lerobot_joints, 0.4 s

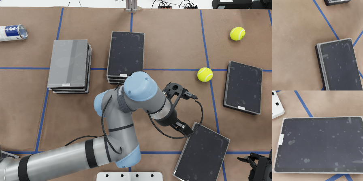R joints -12 -127 123 -21 68 32, 139 -392 91, 20 35 -91, 88 -48 0, 87. L joints -21 -146 -77 -123 -124 -49, 289 -184 126, -24 -50 -83, -57 -62 54, 88. Camera 195 -15 793, 35 -2 -94, -1 -100 2
{"right_j1.pos": -12.4, "right_j2.pos": -127.0, "right_j3.pos": 123.1, "right_j4.pos": -21.3, "right_j5.pos": 68.2, "right_j6.pos": 32.1, "right_grip.pos": 100, "left_j1.pos": -21.1, "left_j2.pos": -145.9, "left_j3.pos": -77.0, "left_j4.pos": -122.6, "left_j5.pos": -123.6, "left_j6.pos": -48.7, "left_grip.pos": 100}

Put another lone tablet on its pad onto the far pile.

{"right_j1.pos": -12.4, "right_j2.pos": -127.0, "right_j3.pos": 123.2, "right_j4.pos": -21.6, "right_j5.pos": 68.4, "right_j6.pos": 32.1, "right_grip.pos": 100, "left_j1.pos": -14.6, "left_j2.pos": -151.3, "left_j3.pos": -71.8, "left_j4.pos": -124.8, "left_j5.pos": -120.0, "left_j6.pos": -63.1, "left_grip.pos": 100}
